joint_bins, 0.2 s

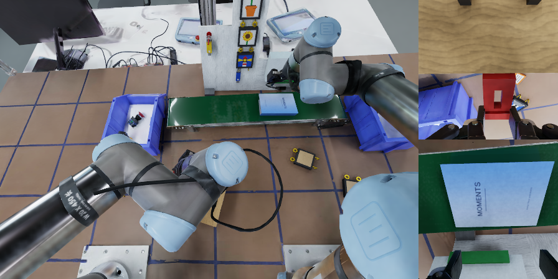R joints 86 -68 93 -134 -89 -181, 702 -290 189, 31 -1 -95, 5 100 0, 86. L joints -128 -90 -110 -82 120 67, 329 114 235, 15 50 -85, -96 30 0, 31. Camera 183 -26 814, 41 5 -91, -1 -100 -6

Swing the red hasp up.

128 128 128 128 128 128 252 128 128 128 128 128 129 52
